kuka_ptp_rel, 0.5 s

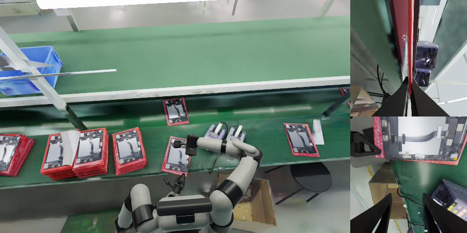R joints -72 42 -76 -116 31 73 -39, 373 -97 205, 1 0 -100, 98 -22 1, 44. L joints 15 39 -64 -101 103 -34 -35, 287 -45 13, 86 -50 -3, 3 0 100, 3. Camera -91 28 1303, 56 -4 -83, -9 -100 -2

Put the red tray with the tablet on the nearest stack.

R: GRIP(45.0)
L: PTP_REL {A1 -5.16, A2 6.68, A3 -5.69, A4 -16.25, A5 -2.84, A6 -6.43, A7 11.55}
L: GRIP(0.0)
